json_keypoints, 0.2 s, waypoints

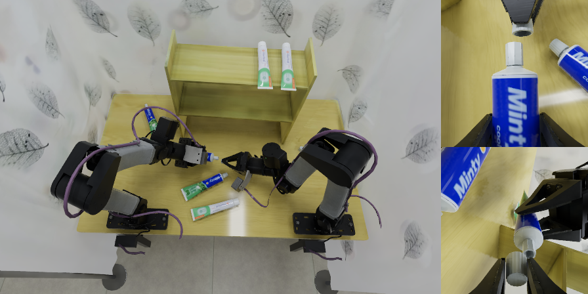R 198 19 90, 25 92 -30, -12 34 93, 16. L 222 107 80, 17 -74 -66, -91 14 -39, 34. Camera -177 41 924, 46 0 -89, 3 -100 1
{"right": {"points": [167.8, -91.8, 126.5, 199.6, 12.7, 73.6, 195.4, 24.8, 107.2]}, "left": {"points": [201.6, 195.6, 158.9, 197.3, 111.0, 69.6, 246.5, 103.7, 90.5]}}

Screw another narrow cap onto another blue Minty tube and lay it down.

{"right": {"points": [171.8, -86.4, 131.5, 204.3, 21.0, 86.7, 200.3, 29.6, 113.6]}, "left": {"points": [201.5, 195.6, 158.8, 206.7, 109.6, 73.6, 237.1, 105.1, 86.6]}}
